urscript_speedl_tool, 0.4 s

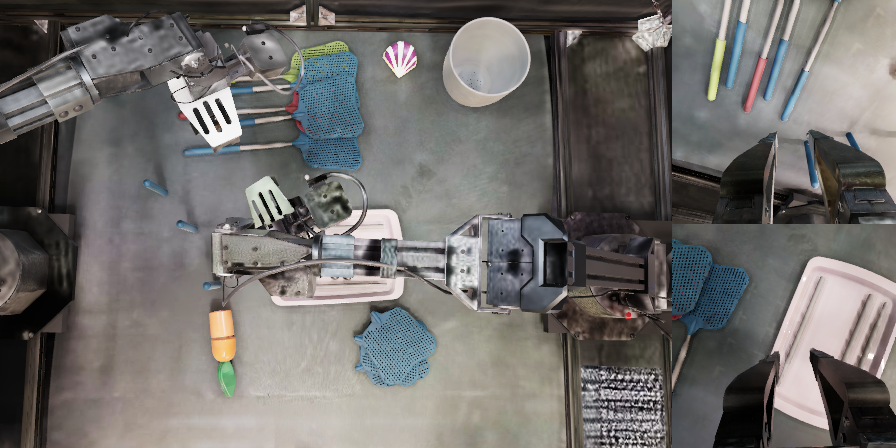R -3 763 72, 42 88 22, 44 2 -90, 25. L -159 725 220, -7 100 -5, 48 -1 -88, 26. Camera 854, 4 99 10, 100 -4 0

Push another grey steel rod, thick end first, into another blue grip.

speedl(in_tool([-0.024, 0.009, 0.034, -0.32, 0.01, 0.62]), a=5) # right
rq_move(154) # right
speedl(in_tool([-0.069, 0.005, -0.025, -0.07, -0.60, -0.34]), a=5) # left
rq_move(149) # left
